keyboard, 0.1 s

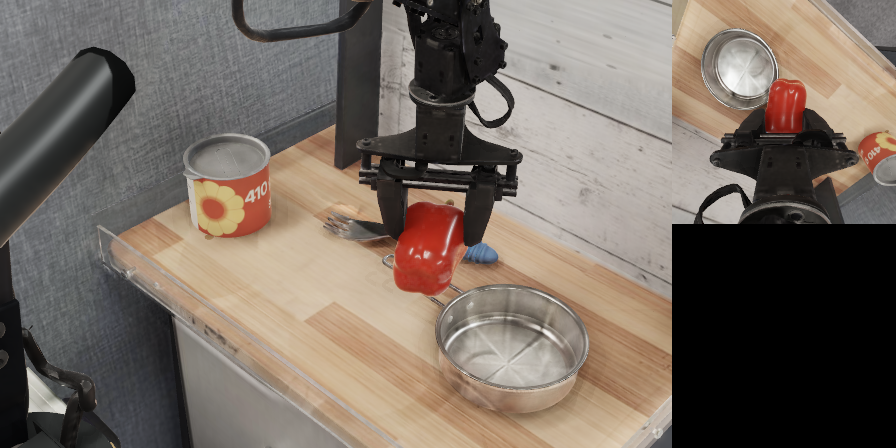R 64 360 490, 2 100 2, -99 1 17, 41. Camera 446, 0 59 80, 100 0 0

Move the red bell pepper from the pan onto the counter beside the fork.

> a17 f1 w13 q2 x19
